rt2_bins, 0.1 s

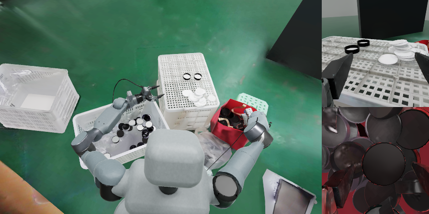R 587 -586 171, 25 -5 -97, 28 -95 13, 73. L 667 68 471, 50 -87 1, -87 -50 0, 78. Camera -137 33 1496, 54 2 -84, 8 -100 2

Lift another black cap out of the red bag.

0 128 128 124 128 128 128 68 128 128 128 128 128 128 60
